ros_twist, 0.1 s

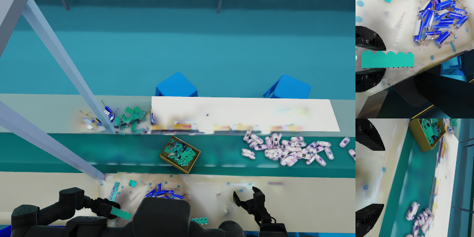R 252 -424 146, 74 19 -65, 25 -97 0, 105. L 124 315 56, -15 -48 -87, -95 32 -1, 38. Camera 58 -38 1457, 44 0 -90, 1 -100 1

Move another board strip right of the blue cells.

right_twist: {linear: {x: 0.000, y: 0.000, z: 0.000}, angular: {x: 0.00, y: 0.00, z: 0.00}}
right_gripper: {position: 0.105}
left_twist: {linear: {x: 0.001, y: 0.001, z: 0.005}, angular: {x: 0.00, y: 0.00, z: 0.00}}
left_gripper: {position: 0.025}
